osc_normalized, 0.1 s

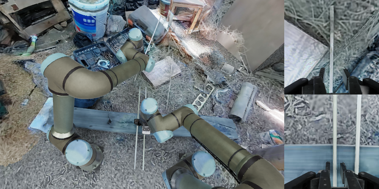R 195 -10 97, 0 5 -100, -3 100 5, 22. L 692 61 125, 26 -7 -96, 28 96 1, 37. Camera -93 -7 1045, 47 3 -88, 8 -100 1

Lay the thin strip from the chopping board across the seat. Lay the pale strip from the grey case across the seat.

[0.006, -0.003, 0.062, 0.000, 0.000, 0.000, 0.48, 0.000, 0.000, 0.000, 0.000, 0.000, 0.000, 0.15]
